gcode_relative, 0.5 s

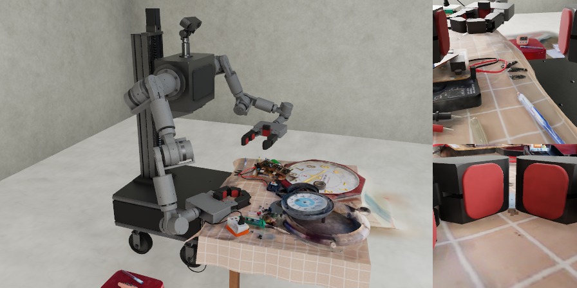R 461 -218 20, 41 91 -4, 91 -41 -1, 1. L 395 162 123, -15 -99 -8, -99 15 -5, 106. Base. Camera 952 -1797 861, -35 87 -34, 93 37 0

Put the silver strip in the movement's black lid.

T1 G91 G1 X-0.1 Y1.5 Z35.6 A0.3 B0.3 C0.0 S0.0
T2 G91 G1 X0.0 Y0.0 Z0.0 A0.0 B0.0 C0.0 S105.6
